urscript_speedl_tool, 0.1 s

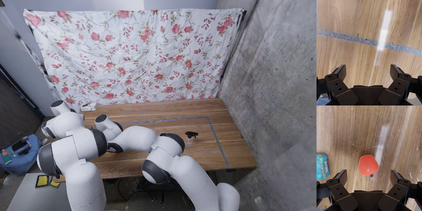R -346 981 545, 0 100 0, 26 0 -97, 80. L -591 904 594, 0 100 0, 26 0 -96, 80. Camera 1076, -1 71 70, 100 1 0

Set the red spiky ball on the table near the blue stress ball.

speedl(in_tool([0.120, 0.022, -0.154, 0.00, 0.00, 0.00]), a=5) # right
rq_move(15) # right
speedl(in_tool([0.000, 0.000, 0.000, 0.00, 0.00, 0.00]), a=5) # left
rq_move(14) # left
